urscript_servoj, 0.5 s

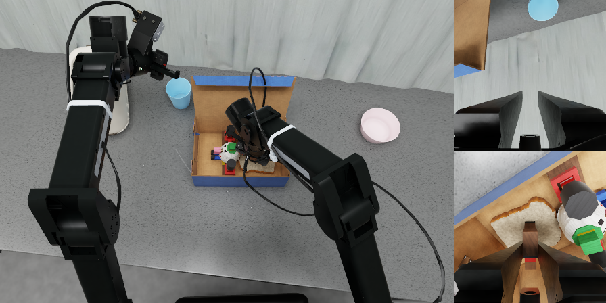R joints 30 136 105 -52 10 61, 427 -39 82, 16 -8 -98, 52 85 2, 17. L joints -1 121 117 -40 21 20, 574 189 314, 65 -36 -67, 48 88 -1, 19. Camera 60 52 956, 40 -2 -92, -2 -100 1
servoj([0.5166, 2.3658, 1.8356, -0.8991, 0.1753, 1.0634]) # right
rq_move(204) # right
servoj([-0.0094, 2.1081, 2.0438, -0.6939, 0.3716, 0.3442]) # left
rq_move(196) # left

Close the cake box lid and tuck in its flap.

servoj([0.5113, 2.3696, 1.8273, -0.8935, 0.1709, 1.0564]) # right
rq_move(160) # right
rq_move(193) # left
